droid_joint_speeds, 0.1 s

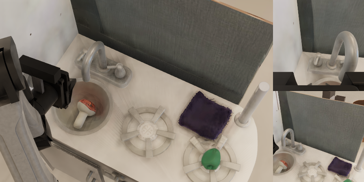R joints 49 130 24 79 42 15, 307 190 67, 94 5 -34, 8 -99 7, 28. Camera -4 -167 971, 37 20 -91, 47 -88 0

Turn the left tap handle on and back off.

[-0.16, 0.21, 0.34, -0.04, -0.10, -0.13, 0.63]
